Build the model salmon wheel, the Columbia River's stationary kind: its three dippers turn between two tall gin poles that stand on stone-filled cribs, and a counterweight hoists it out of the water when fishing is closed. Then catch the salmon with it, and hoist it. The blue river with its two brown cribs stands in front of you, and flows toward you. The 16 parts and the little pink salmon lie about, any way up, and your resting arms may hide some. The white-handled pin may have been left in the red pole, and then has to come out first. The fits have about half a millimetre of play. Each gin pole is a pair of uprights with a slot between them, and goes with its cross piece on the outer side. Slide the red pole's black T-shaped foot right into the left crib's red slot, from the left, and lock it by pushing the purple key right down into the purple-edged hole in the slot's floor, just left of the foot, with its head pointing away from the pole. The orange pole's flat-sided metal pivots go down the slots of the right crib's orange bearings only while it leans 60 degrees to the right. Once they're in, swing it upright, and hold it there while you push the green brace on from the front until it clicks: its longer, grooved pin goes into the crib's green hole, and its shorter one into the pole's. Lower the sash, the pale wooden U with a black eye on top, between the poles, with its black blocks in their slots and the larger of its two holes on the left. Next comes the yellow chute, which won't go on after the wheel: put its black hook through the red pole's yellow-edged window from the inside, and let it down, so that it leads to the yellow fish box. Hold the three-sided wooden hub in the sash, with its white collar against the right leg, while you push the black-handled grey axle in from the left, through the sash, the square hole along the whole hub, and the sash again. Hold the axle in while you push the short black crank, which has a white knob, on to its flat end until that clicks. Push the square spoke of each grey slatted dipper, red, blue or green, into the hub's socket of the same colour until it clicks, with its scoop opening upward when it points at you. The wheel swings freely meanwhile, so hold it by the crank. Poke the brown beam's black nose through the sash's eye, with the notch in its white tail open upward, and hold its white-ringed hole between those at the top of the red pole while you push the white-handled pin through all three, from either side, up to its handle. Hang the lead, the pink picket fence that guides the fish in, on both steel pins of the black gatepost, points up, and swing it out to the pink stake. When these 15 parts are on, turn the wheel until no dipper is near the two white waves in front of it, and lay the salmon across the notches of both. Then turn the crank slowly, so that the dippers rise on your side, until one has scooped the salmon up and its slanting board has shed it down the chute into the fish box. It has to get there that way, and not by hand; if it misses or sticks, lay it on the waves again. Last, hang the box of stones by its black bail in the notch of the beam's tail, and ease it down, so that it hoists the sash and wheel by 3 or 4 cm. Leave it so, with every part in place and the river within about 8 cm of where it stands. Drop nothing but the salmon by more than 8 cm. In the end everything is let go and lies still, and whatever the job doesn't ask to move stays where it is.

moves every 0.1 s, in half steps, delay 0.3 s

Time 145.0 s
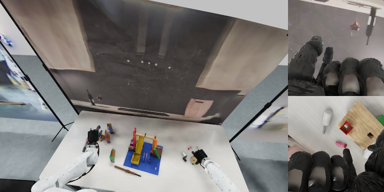C545 R618801362492600503500503400062e616704265 L410757404557531576446444563014e371720286

L450534497488478489500
L459530497491482492500
L457530495490480493500
L449536493487476490500
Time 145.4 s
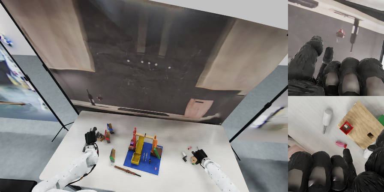C545 R618801362492600503500503400062e616704265 L400764403547534581433454558014e372722285

L459528494490482490500
L462530491489480492500
L453538485487476490500
L464532488490482493500
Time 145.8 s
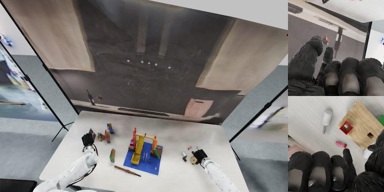C545 R618801362492600503500503400062e616704265 L391771402538538584422464551014e372724284

L466532484487482493500
L460540478484476490500
L468532481489482492500
L473532477489482492500
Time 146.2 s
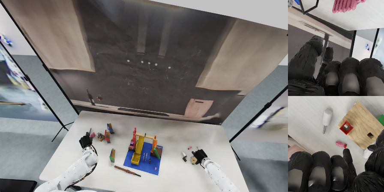C545 R618801362492600503500503400062e616704265 L383779399528544585413473542014e373726283

L467540468486478492500
L475536471487482493500
L475536468487482493500
L471540464483480492500
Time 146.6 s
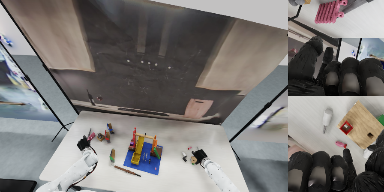C545 R618801362492600503500503400062e616704265 L377787394518551584407483531014e374728282

L475536468484482493500
L474536469487482493500
L472538468487480493500
L475536468487482493500
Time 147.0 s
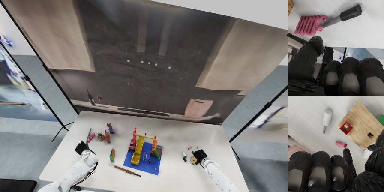C545 R618801362492600503500503400062e616704265 L371795387510560580402491520014e375730281

L485516483493490496500
L487512488494492497500
L486516486494490497500
L487518485494490497500
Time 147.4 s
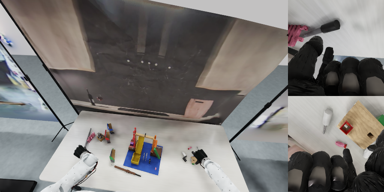C545 R618801362492600503500503400062e616704265 L367803381504566575400497508014e376732280

L488514489494492497500e496490510
L490508493494494497500e493486513
L489500497
L490502496499496499500
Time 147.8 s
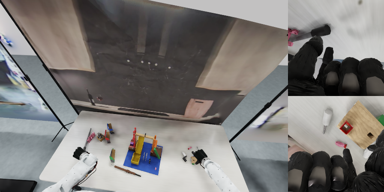C545 R618801362492600503500503400062e616704265 L365807377501570572400500502014e376733280

L490508493497494497500
L490506493496494499500
L494502497e496488510
Le495488511
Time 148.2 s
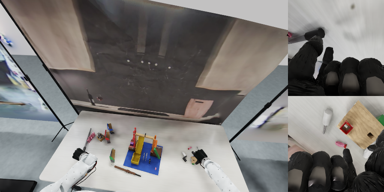C545 R618801362492600503500503400062e616704265 L363808376500572570400501499015e376731282

L497492506
L496494504
L497496503
L497496503
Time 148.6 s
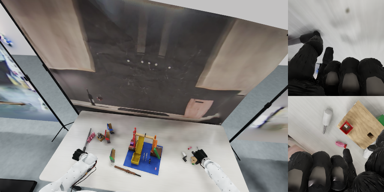C545 R618801362492600503500503400062e616704265 L363810375499573568400502497015e376731283

L497496503
L497496503
L497496503
L499496501
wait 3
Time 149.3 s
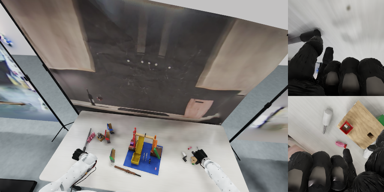C545 R618801362492600503500503400062e616704265 L362809375499573568400501497015e376730283

hold
R497518500 L502512513500500500518
R496534502 L503524523500500500518
R493536499 L506526522501500499510
R497530497 L505520518
